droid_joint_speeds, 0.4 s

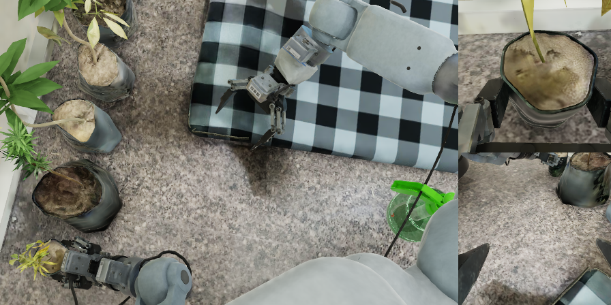R joints -24 44 -38 61 30 27 -72, 380 -146 191, -21 82 -53, 97 26 0, 101. L joints 74 -80 1 -73 -34 -24 -66, 345 301 51, 55 67 -50, 77 -64 0, 60. Camera 115 4 1329, 20 -10 -97, -47 -88 0

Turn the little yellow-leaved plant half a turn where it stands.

[0.00, 0.00, 0.00, 0.00, 0.00, 0.00, 0.00, 0.00, 0.01, 0.01, 0.00, 0.01, 0.00, -0.02, 0.01, 0.22]
